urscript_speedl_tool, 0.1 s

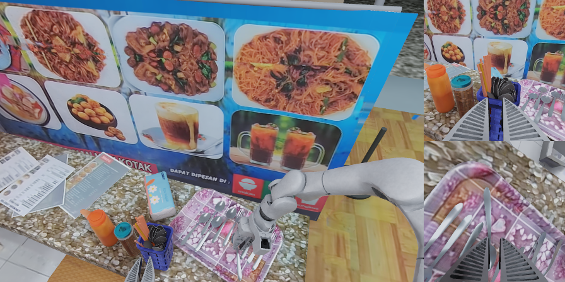R 70 972 423, -34 94 -1, -94 -34 -2, 17. L -229 830 313, -4 37 93, 100 -1 5, 21. Camera 1029, -2 70 71, 100 3 0

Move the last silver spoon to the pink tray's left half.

speedl(in_tool([0.011, -0.019, 0.055, 0.00, 0.00, 0.00]), a=5) # right
rq_move(217) # right
speedl(in_tool([0.000, 0.000, 0.000, 0.00, 0.00, 0.00]), a=5) # left
rq_move(209) # left
